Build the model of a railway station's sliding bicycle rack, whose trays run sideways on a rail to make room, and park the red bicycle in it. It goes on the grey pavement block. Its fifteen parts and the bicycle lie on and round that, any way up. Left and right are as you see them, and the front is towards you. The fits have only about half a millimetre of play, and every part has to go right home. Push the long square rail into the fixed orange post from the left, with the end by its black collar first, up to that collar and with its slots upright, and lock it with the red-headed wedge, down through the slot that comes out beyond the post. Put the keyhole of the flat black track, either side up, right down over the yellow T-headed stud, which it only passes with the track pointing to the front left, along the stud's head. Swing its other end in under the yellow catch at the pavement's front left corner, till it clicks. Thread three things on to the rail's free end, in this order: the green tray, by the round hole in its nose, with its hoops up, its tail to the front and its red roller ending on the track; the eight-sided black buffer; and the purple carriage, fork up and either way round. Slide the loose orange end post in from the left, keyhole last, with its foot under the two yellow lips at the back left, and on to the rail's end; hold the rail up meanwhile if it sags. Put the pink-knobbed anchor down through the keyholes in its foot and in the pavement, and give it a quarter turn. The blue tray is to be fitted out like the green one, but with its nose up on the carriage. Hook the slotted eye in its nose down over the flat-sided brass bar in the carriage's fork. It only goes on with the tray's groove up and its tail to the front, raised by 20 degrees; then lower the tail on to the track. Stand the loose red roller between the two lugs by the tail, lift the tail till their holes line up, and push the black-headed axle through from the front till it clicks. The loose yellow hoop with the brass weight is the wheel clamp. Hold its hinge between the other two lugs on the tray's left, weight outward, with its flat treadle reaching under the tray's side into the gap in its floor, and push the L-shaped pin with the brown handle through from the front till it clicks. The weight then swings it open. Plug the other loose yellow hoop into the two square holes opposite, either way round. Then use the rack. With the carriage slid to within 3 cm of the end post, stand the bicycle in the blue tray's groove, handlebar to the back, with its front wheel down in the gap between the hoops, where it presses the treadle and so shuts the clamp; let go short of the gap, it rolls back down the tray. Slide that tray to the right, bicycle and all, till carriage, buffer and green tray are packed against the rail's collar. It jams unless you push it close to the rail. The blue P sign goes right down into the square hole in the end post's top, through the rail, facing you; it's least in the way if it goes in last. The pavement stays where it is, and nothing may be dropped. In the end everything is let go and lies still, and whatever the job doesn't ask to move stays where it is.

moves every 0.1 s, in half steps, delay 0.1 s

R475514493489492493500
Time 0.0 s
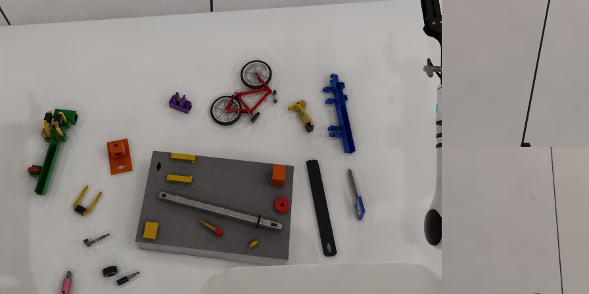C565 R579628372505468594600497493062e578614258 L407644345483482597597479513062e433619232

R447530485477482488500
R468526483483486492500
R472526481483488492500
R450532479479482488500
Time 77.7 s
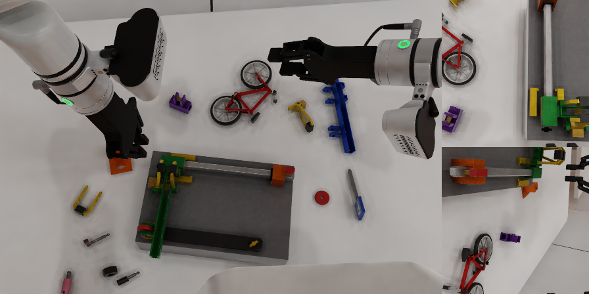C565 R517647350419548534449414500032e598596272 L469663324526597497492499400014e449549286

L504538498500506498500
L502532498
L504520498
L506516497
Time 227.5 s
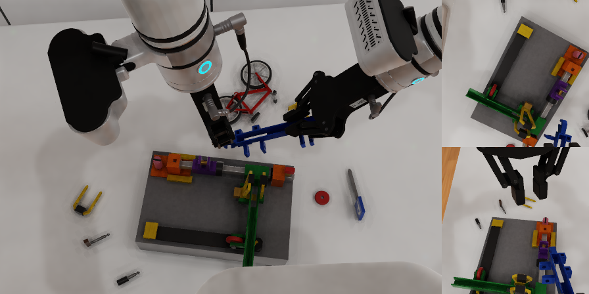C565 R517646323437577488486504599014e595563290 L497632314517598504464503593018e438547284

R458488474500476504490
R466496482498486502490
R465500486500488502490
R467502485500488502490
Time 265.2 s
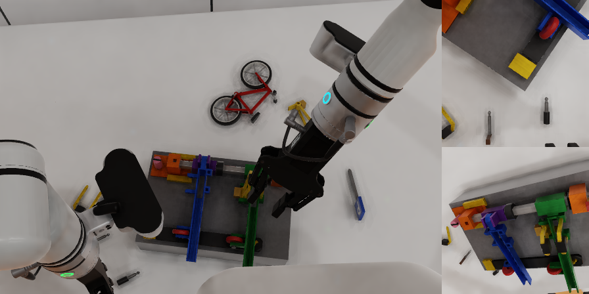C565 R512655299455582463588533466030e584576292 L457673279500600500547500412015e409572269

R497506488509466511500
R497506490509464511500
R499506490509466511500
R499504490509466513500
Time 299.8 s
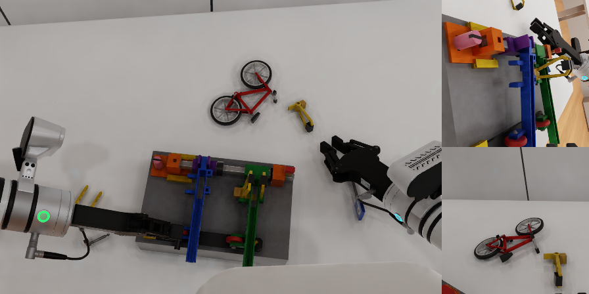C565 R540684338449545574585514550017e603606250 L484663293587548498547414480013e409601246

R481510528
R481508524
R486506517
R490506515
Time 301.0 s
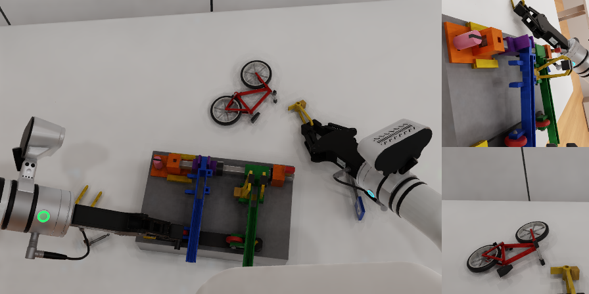C565 R534688347450545574586514550011e594608258 L484663293587548498547414480013e409601246

R498500500500500500493
R500500500500500500493
R502500500500500500493
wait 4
R498464500502500496493
R494430499503498494493
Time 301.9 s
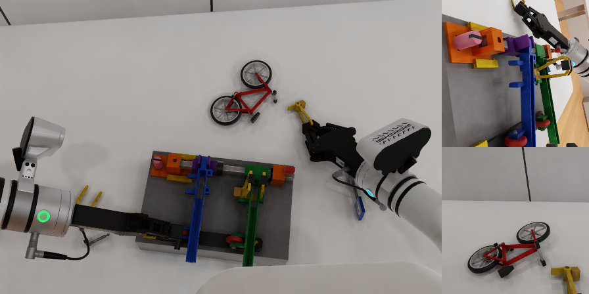C565 R533686347450546574585511551008e595609255 L484663293587548498547414480013e409601246

R490406497503494488493
R487400493504490476493
R477410490507490473493
R473432487507488471493
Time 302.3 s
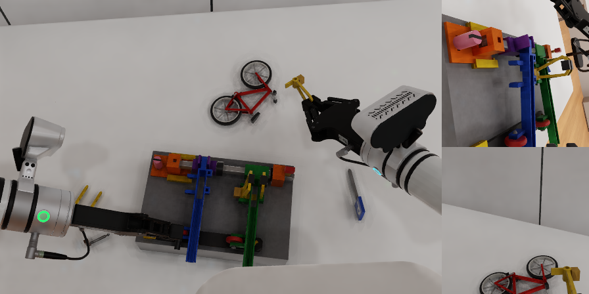C565 R531667347452549573583498556008e597611244 L484663293587548498547414480013e409601246

R471448489507484469493
R473454493507484467493
R468462495507484467494
R466464495509482469494
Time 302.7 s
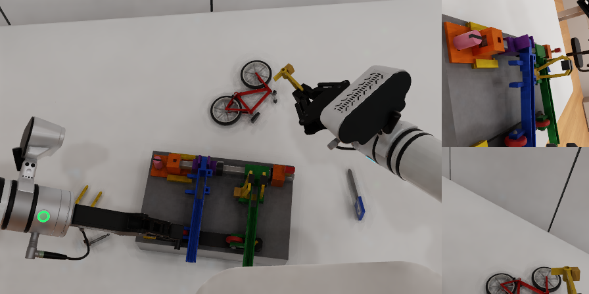C565 R525656345457557570571473565008e589615243 L484663293587548498547414480013e409601246

R467472493509480469493e503490551
R467476493507480467494e504486559
R470480495508480465494
R468480495507480467494
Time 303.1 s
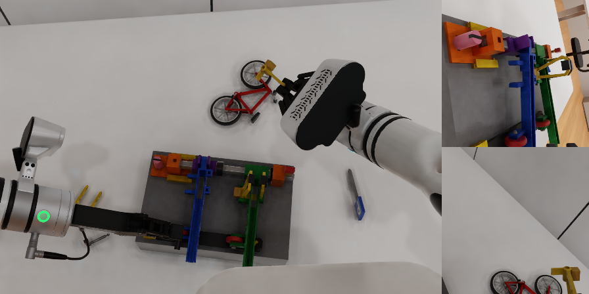C565 R518651343461563568553455572008e587614252 L484663293587548498547414480013e409601246

R467484491507478467494
R465484490507476469494
R465486488505476468494e485470567
R469486491505478468494e481466570
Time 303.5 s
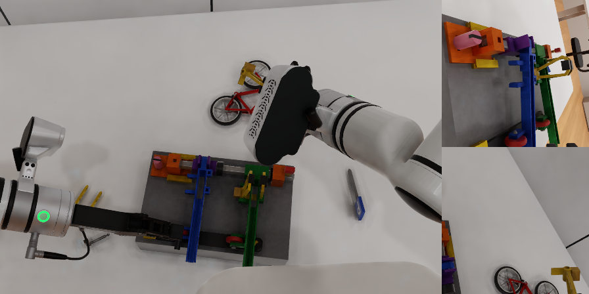C565 R511649341466569564528442577008e583610264 L484663293587548498547414480013e409601246

R469486491505478468494
R469488489505476468494
R467488487505476470494
R467486485503476470494
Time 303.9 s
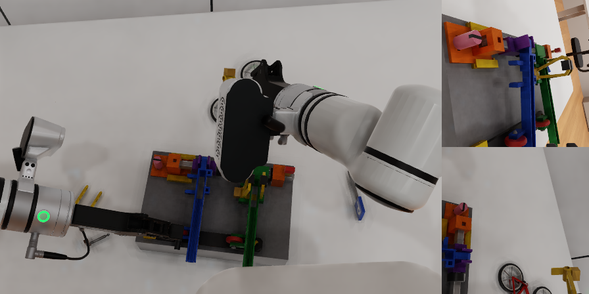C565 R505646339472573562502436577008e577603276 L484663293587548498547414480013e409601246

R468486483501474470494e458456552
R468484483501474470494e459452548
R473482485503474470494
R471482485503474472494
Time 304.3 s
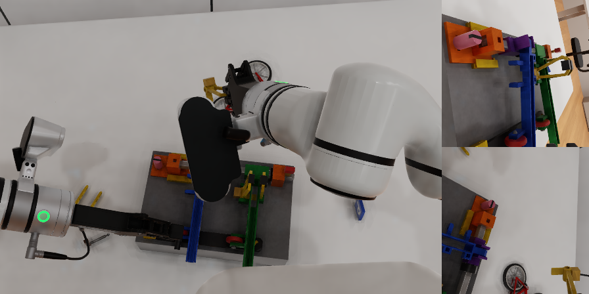C565 R499644335476578558477437574008e569596284 L484663293587548498547414480013e409601246

R474484483501474472494
R474486481501474472494
R472486479499472472494
R474488477499472472494
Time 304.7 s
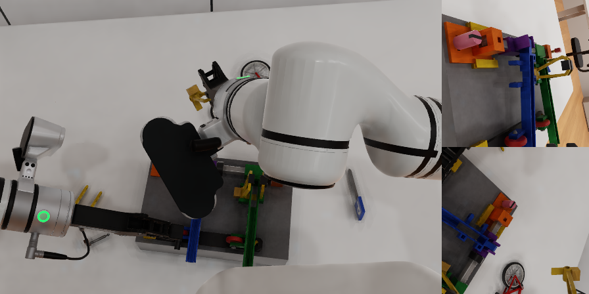C565 R494641331482583554447446565008e559587290 L484663293587548498547414480013e409601246

R474490477499474474494
R476494475497472474494e459454512
R478498476496472476494e463456508
R480500480498472476494
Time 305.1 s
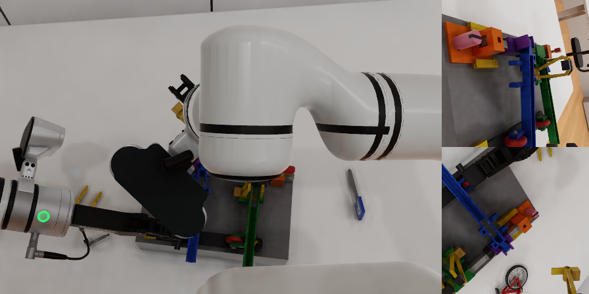C565 R489639326488586549425459553008e550579292 L484663293587548498547414480013e409601246

R480508478496470476494
R479514474495470475494
R481520472495472475494
R481526472496470478494
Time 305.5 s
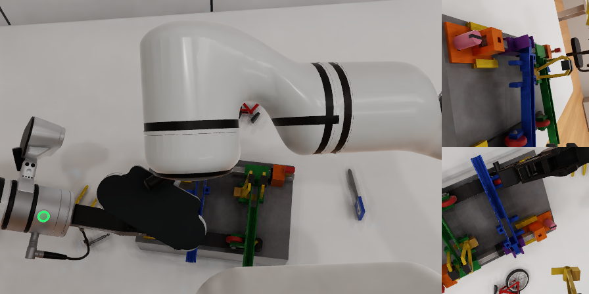C565 R486641323493589545411474538008e543575291 L484663293587548498547414480013e409601246

R485546472494472477494
R487560474494474479494e467496485
R490546481495482487494e477492492
R495536487497488492494
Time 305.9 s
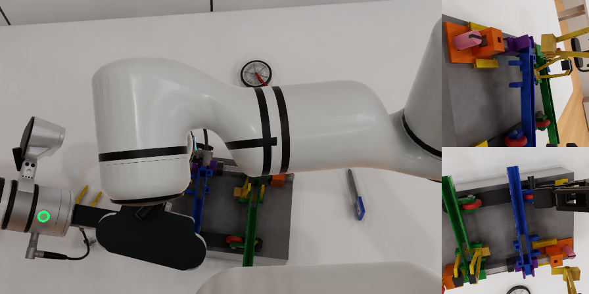C565 R483652317498591541402490519008e536574289 L484663293587548498547414480013e409601246

R499538492499490492494
R499540488499492494494
R499532492498494496494
R503526494496496496494e492494497
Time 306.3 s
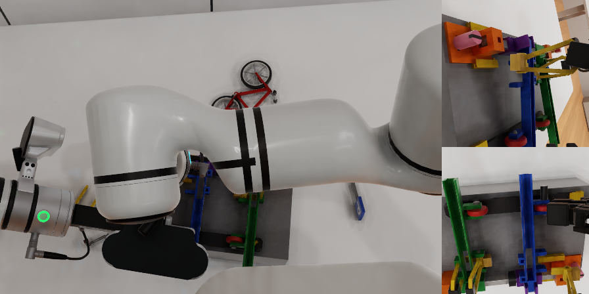C565 R482657316500592540401494514008e534575287 L484663293587548498547414480013e409601246

R503522494498496496494e492488499
R500512498
R504508498
R510508497
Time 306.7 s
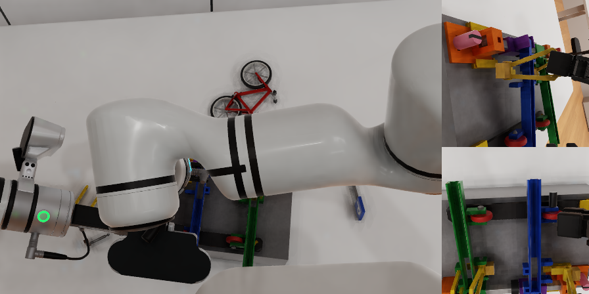C565 R483661315501592540401496511008e534574287 L484663293587548498547414480013e409601246

R515508495
R512504499e505488509
R508502501e501482506
R504498502
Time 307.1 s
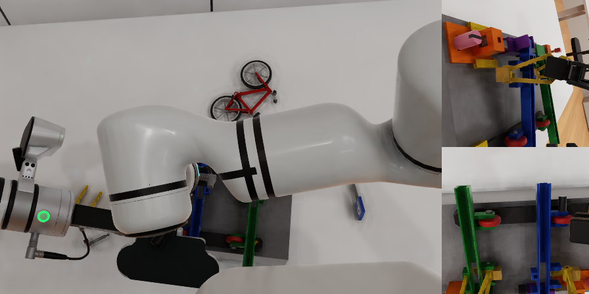C565 R485663314501592539401496512008e535574288 L484663293587548498547414480013e409601246

hold
hold
hold
hold
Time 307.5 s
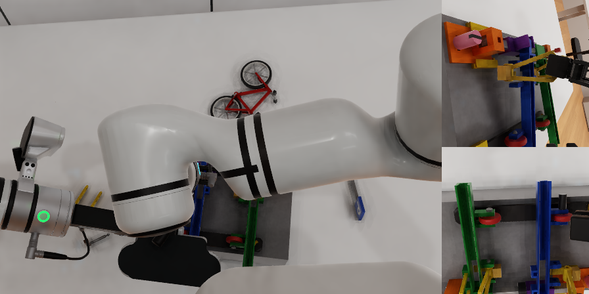C565 R485662315501592539401496511008e535573288 L484663293587548498547414480013e409601246

R502500498
R502500498498500498494
R504500498
R502498498
R502500496
R504500498e502486504
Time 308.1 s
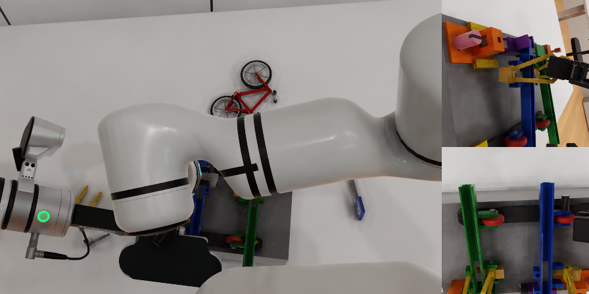C565 R485662314501592539401497511008e535572288 L484663293587548498547414480013e409601246

R506500501e501484506
R500496500
R502498500
R504498498
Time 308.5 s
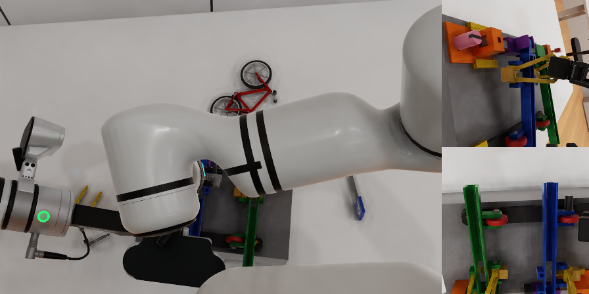C565 R487662314502592539401497511008e535571289 L484663293587548498547414480013e409601246

R506500501
R508500499
R508500499
R506500501e504486504
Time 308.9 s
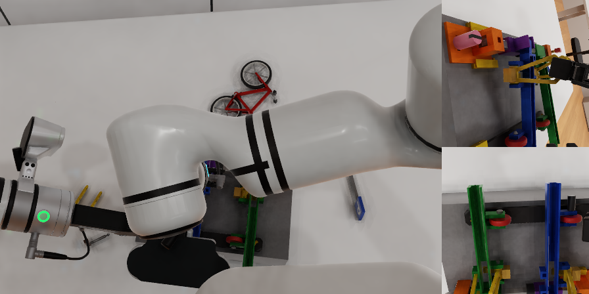C565 R488662314501592539401497511008e536570290 L484663293587548498547414480013e409601246

R506500501e502486504
hold
hold
hold
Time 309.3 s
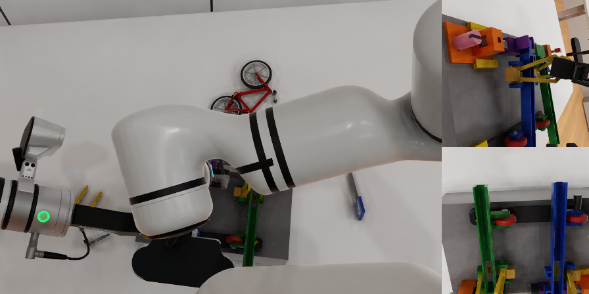C565 R489662314502592539401497512008e537569290 L484663293587548498547414480013e409601246

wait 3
L476508500516502506500
L452514497531506511500
L434520495535506514500
L434520495535506514500
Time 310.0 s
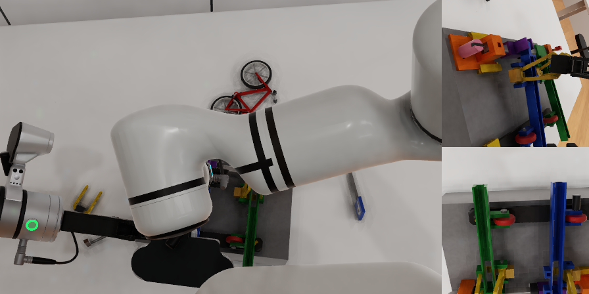C565 R488662314502592539401497511008e536569290 L477665292585553503550422463013e406601240

L434518495535508516500
L436518495534508518500
L436518497532508517500
L436518493532510517500
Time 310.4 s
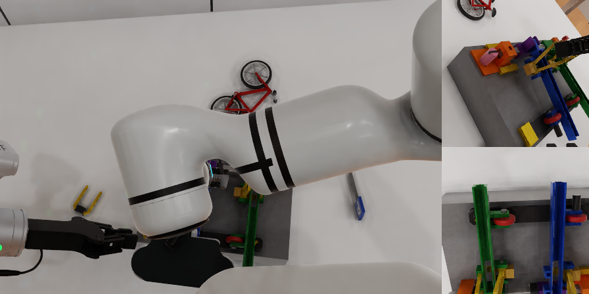C565 R488662314502592539401497511008e536569290 L466668292580559511554438443013e402599233

L434518495532510517500
L434518493530510519500
L436518495530510521500
L438518496530512521500
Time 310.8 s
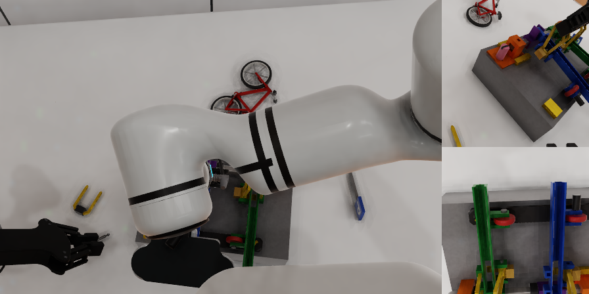C565 R488662314502592539401497511008e536569290 L452672291572566521555465424013e400598225

L440516494526512519500
L448514495522508516500
L458512496517506514500
L476506496509504507500
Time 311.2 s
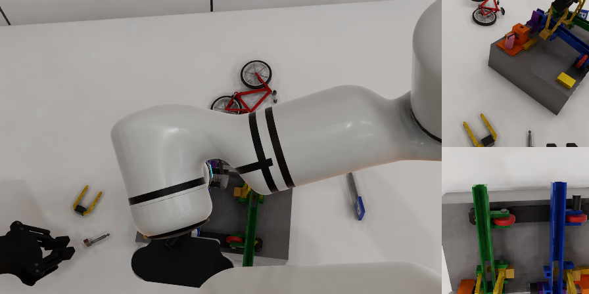C565 R488662314502592539401497511008e536569290 L442675290566570527552485416013e399597220

L480504500507504507500
L478506498509504509500
L476506498509504509500
L480504498507502507500
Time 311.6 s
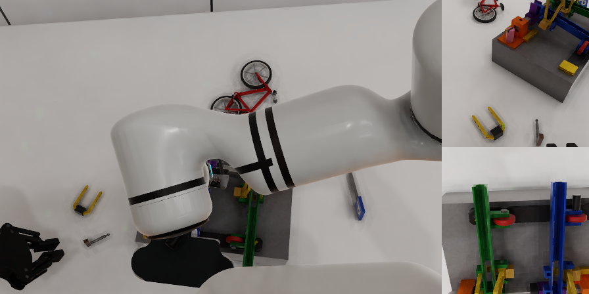C565 R488662314502592539401497511008e536569290 L439676290563572530549492413013e399597218

L480504500508502505500
L480504498507504507500
L482504496505502507500
L488502499504502504500
